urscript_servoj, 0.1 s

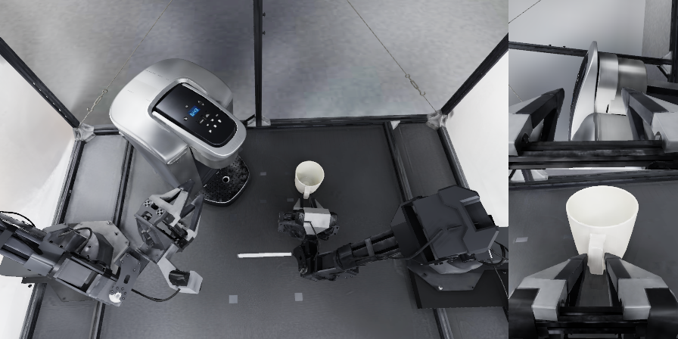R joints 9 33 27 -70 82 150, 145 -122 65, 95 -8 -30, -8 -100 0, 16. L joints -27 -15 49 -85 -83 138, 73 138 298, 82 -57 -1, -9 -11 -99, 59. Camera -143 18 841, 44 0 -90, -3 -100 -2
servoj([0.1520, 0.5678, 0.4641, -1.2263, 1.4371, 2.6245]) # right
rq_move(187) # right
servoj([-0.4733, -0.2624, 0.8552, -1.4866, -1.4561, 2.4080]) # left
rq_move(5) # left

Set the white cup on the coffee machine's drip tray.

servoj([0.1468, 0.5623, 0.4698, -1.2234, 1.4331, 2.6248]) # right
rq_move(255) # right
rq_move(1) # left
